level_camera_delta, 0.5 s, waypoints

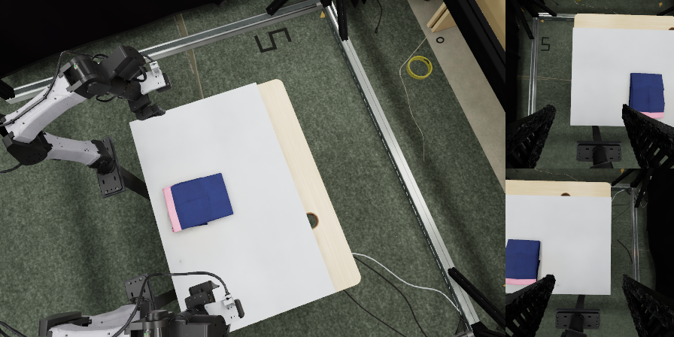R -79 949 -124, 43 89 15, 33 0 -94, 94. L -278 950 445, 43 89 15, 34 0 -94, 93. Camera 1218, 0 97 24, 100 0 0

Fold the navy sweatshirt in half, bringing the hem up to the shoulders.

R500501499500500500501 L500500500500500500501
